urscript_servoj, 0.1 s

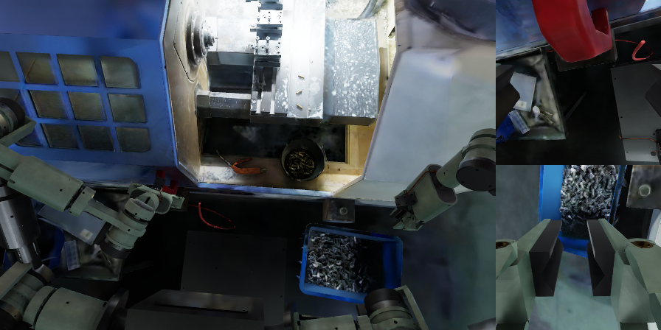R joints 48 20 -24 -108 -42 -106 144, 266 -483 520, -35 7 -93, 93 7 -35, 17. L joints -43 76 8 -123 -118 80 -103, 295 199 452, 21 24 -95, -20 -94 -28, 75. Camera 196 -113 1340, 23 5 -97, 8 -100 -3
servoj([0.8399, 0.3495, -0.4151, -1.8876, -0.7290, -1.8475, 2.5142]) # right
rq_move(198) # right
servoj([-0.7438, 1.3184, 0.1443, -2.1427, -2.0541, 1.4012, -1.8006]) # left
rq_move(0) # left

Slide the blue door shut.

rq_move(190) # right
servoj([-0.7826, 1.3616, 0.2309, -2.1421, -2.0366, 1.3456, -1.8407]) # left
